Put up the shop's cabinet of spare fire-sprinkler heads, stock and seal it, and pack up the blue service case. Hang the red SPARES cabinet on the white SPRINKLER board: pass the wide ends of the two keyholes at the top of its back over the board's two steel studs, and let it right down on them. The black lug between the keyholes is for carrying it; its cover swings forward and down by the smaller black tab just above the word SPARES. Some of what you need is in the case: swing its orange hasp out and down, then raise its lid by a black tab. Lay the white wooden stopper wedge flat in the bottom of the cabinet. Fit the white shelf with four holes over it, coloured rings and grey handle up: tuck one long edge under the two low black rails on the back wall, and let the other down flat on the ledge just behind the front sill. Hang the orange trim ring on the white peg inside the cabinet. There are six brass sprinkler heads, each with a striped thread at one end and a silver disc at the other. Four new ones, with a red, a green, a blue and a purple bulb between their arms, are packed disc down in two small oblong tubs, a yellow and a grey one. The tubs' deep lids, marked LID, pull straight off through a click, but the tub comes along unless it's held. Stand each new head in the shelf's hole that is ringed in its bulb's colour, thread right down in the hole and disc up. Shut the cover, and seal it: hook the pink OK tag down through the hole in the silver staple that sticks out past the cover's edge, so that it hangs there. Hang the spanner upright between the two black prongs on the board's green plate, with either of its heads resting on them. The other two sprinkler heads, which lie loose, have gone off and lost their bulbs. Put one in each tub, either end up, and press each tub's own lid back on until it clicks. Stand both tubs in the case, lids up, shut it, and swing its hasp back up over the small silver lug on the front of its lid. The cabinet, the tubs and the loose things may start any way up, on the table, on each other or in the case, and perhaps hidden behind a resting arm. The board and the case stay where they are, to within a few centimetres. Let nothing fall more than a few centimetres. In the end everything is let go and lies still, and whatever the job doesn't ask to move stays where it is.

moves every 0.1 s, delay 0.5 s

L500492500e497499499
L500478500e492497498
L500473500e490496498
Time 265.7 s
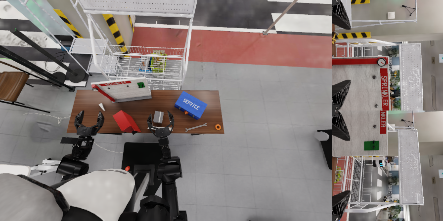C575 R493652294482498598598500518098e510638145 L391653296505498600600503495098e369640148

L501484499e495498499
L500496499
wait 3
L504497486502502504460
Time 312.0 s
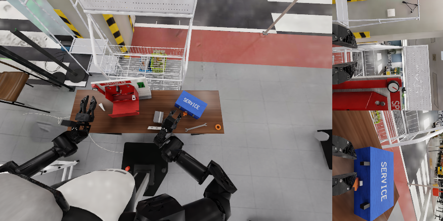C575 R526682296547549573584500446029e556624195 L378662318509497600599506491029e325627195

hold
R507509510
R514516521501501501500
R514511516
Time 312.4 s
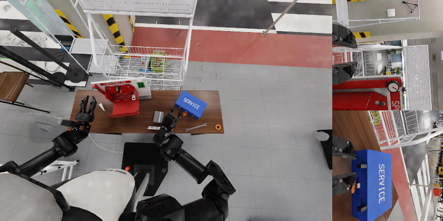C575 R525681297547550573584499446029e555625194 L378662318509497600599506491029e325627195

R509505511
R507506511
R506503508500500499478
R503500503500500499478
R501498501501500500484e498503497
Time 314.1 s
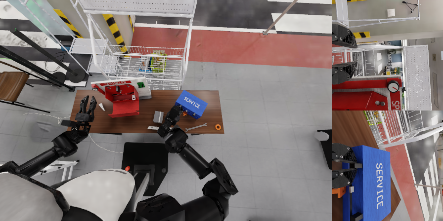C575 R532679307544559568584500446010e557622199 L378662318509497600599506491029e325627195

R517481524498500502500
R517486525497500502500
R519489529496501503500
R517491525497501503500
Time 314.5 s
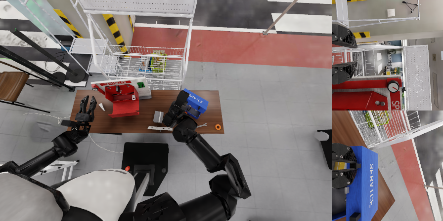C575 R537667316540567562584500446010e560614206 L378662318509497600599506491029e325627195

R517496525496501503500
R519499529495501503500
R516500524496501502500
R516505523496500503500
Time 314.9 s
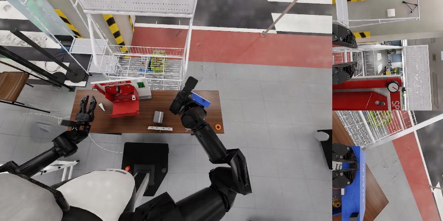C575 R545660328537573558584500446010e559611215 L378662318509497600599506491029e325627195

R517509525496500504500
R515509521496501503500
R507505510497501501500
R502501503
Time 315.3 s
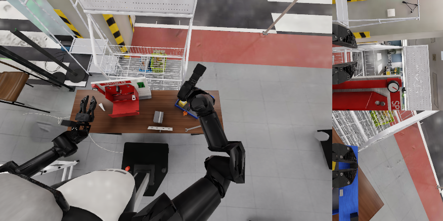C575 R551660338534578552584500445010e554609226 L378662318509497600599506491029e325627195

R501500500500500500514
R500500500500499500514
R500500500500499500511
R500501499500500500505
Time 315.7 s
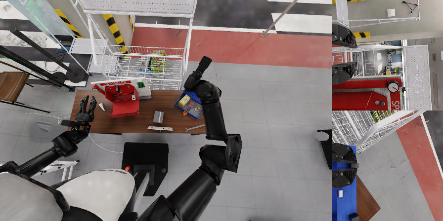C575 R556663345531582549584501445010e550607233 L378662318509497600599506491029e325627195

hold
hold
hold
hold
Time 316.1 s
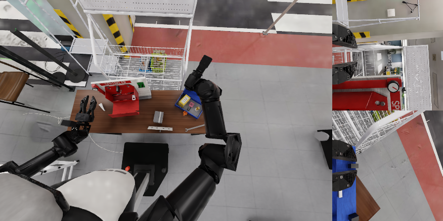C575 R557663346531582548584501445022e549606234 L378662318509497600599506491029e325627195

R497491494
R493482489
R491477489
R491478488
R495487493
R498496499
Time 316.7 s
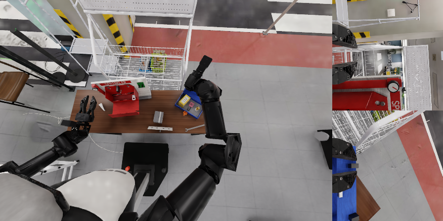C575 R556662344531582548584500445023e550606233 L378662318509497600599506491029e325627195

hold
hold
hold
L511490502493504503540
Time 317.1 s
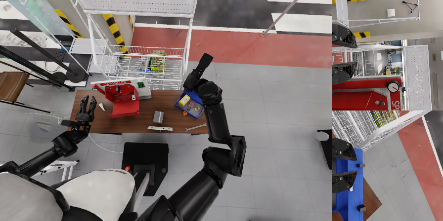C575 R553654340531582549584501445023e553606231 L378662318509497600599506491029e325627195

L523479503487508507540
L530465504488510507540
L531466504487510507532
L527472503487511507521
L523475502488511507512
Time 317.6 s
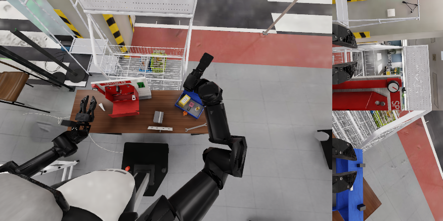C575 R554654340531582549584501445023e553605231 L379663318510503599599508490038e322624196

L513487500488510507500
L507492499488510507500
L499505497487509508500
L495508497488509508500
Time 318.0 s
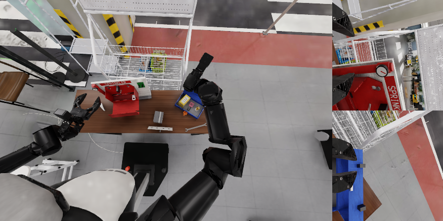C575 R553654340531582549584501445023e553605231 L390653319523526594595514473084e315610202

L488519496487508508500
L484523496487508508500
L482528494486508507500
L481528494487507507500
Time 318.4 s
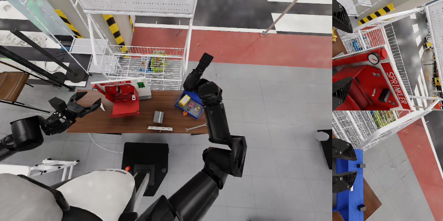C575 R553654340531582549584501445023e553605231 L394653317532548582588516456089e313603208

L486520496492504505500
L488520495492505504500
L485528492488507505500
L486522495491505505500
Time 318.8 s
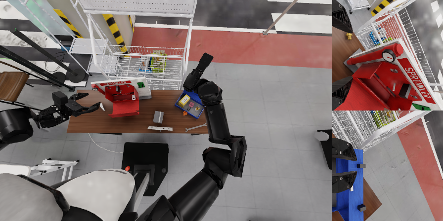C575 R553654340531582549584501445023e553605231 L389663314536567565579514441089e313601211

L487521495492505504500
L487524493490506505500
L487523494491504505500
L494511498495502502500
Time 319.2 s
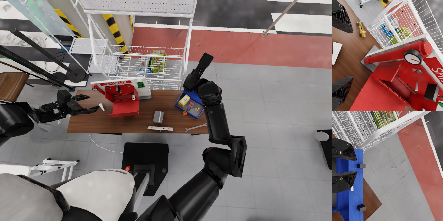C575 R553654340531582549584501445023e553605231 L384672311536577552573511433089e315602214

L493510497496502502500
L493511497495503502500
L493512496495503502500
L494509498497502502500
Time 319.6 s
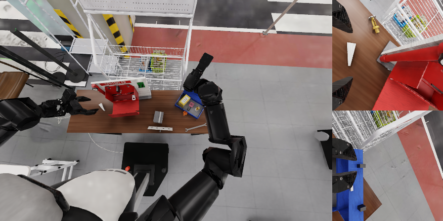C575 R553654340531582549584501445023e553605231 L378682308534587537566506425089e317604219

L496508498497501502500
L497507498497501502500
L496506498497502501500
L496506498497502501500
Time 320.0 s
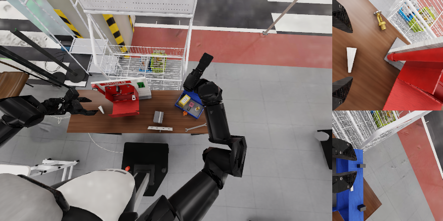C575 R553654340531582549584501445023e553605231 L376687307533590530563503422089e318605221

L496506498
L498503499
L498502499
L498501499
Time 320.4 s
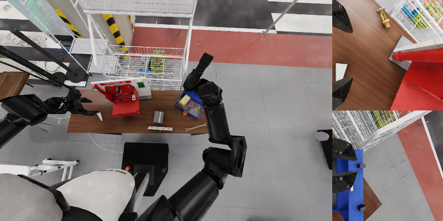C575 R553654340531582549584501445023e553605231 L374690306531592525561501421089e319606223

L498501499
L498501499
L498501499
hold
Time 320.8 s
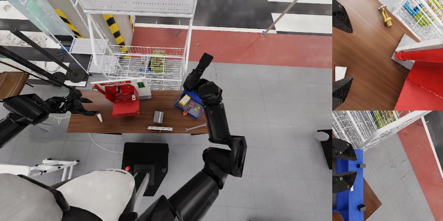C575 R553654340531582549584501445023e553605231 L374691306531592524560500420089e319605223

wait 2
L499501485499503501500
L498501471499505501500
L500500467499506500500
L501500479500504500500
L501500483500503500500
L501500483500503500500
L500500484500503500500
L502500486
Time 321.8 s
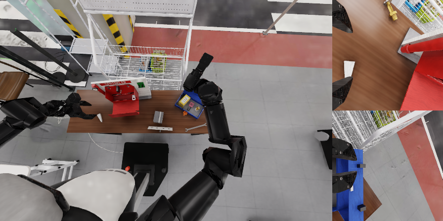C575 R553654340531582549584501445023e553605231 L372691298531593522557500418089e317603220

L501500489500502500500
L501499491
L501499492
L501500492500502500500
